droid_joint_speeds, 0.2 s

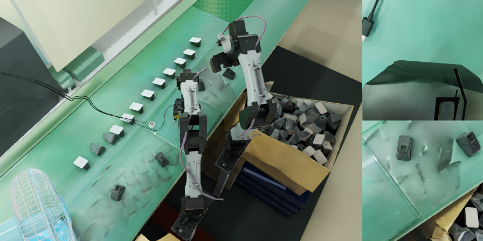R joints -45 76 98 -85 -3 -11, 195 -357 310, 36 -30 -88, -56 -83 5, 94. L joints -52 127 116 -83 -1 6, 256 -155 98, -3 8 -100, -85 -53 -2, 67. Camera -103 396 1167, 30 -42 -86, -82 -57 0

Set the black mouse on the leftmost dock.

[0.00, 0.00, 0.00, 0.00, 0.00, 0.00, 0.00, 0.22, -0.55, -0.62, 0.12, -0.01, 0.32, 0.34]
